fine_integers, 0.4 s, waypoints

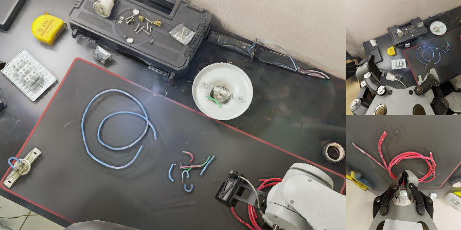R 330 -166 30, -3 -4 -100, 100 -9 -2, 2. L 355 449 288, 76 -31 -57, -38 -92 -1, 121. Camera 197 6 955, 25 12 -96, 43 -90 0
33023,-16578,3005,23099,21062,-781,192,35483,44874,28810,25832,-5218,13614,12060

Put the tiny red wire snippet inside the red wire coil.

32690,-16862,1315,23123,21088,-925,1228,35483,44874,28810,25832,-5218,13614,12060
